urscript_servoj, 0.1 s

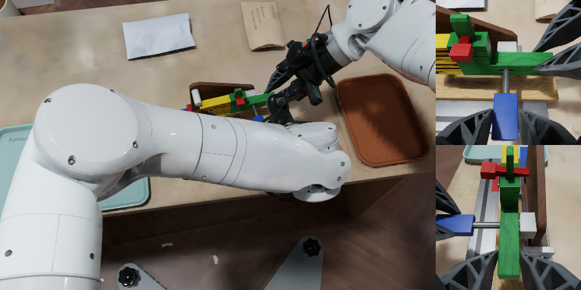R joints -6 -61 -31 -39 66 -17 71, 522 -133 118, -8 70 -71, 99 11 0, 18. L joints 1 -95 27 -87 -142 -24 75, 453 -97 119, 67 8 -74, 12 -99 0, 21. Camera 87 43 824, 43 -6 -90, -14 -99 0
servoj([-0.1016, -1.0631, -0.5340, -0.6864, 1.1464, -0.2955, 1.2464]) # right
rq_move(198) # right
servoj([0.0261, -1.6616, 0.4698, -1.5135, -2.4847, -0.4141, 1.3104]) # left
rq_move(186) # left

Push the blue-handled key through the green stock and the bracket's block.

servoj([-0.1042, -1.0684, -0.5329, -0.6758, 1.1480, -0.2975, 1.2514]) # right
rq_move(255) # right
servoj([0.0303, -1.6598, 0.4700, -1.4859, -2.4851, -0.3918, 1.2930]) # left
rq_move(255) # left
